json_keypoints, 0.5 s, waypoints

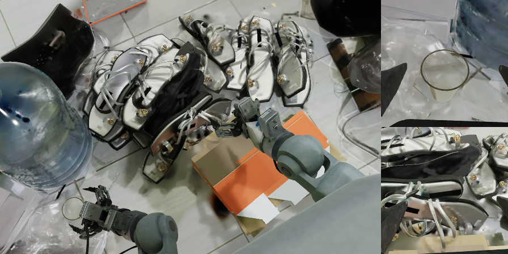R 420 -207 232, 80 14 -58, 16 -99 -1, 101. L 394 279 120, 64 59 -50, 70 -71 5, 101. Camera 121 60 1191, 29 -16 -94, -48 -88 0
{"right": {"points": [324.2, -223.4, 302.1, 410.3, -146.8, 232.8, 430.1, -266.5, 231.4]}, "left": {"points": [318.0, 208.4, 180.1, 436.6, 235.5, 122.8, 351.8, 322.2, 117.0]}}

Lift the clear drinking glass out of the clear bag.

{"left": {"points": [333.2, 173.5, 179.5, 437.8, 228.7, 115.5, 333.6, 291.0, 114.1]}}
